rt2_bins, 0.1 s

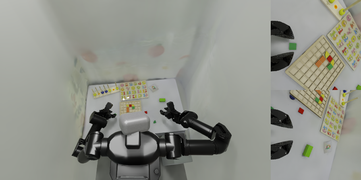R 392 -269 131, 58 31 -75, 46 -89 0, 36. L 380 217 61, 41 -32 -85, -62 -79 0, 39. Camera -120 -21 1444, 49 1 -87, 0 -100 -1

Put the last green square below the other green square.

0 126 125 128 129 128 130 153 128 127 125 128 128 127 150
